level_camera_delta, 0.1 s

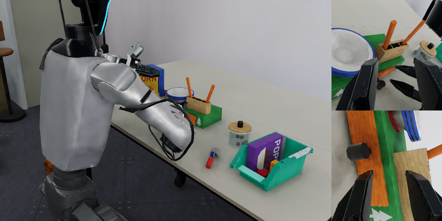R 54 471 1081, 30 29 91, 40 -90 16, 30. L -30 366 1150, 97 22 -5, 6 -47 -88, 33. Camera 526, 0 40 92, 100 0 0

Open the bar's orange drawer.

R492498498515517543501 L500500500500500500499
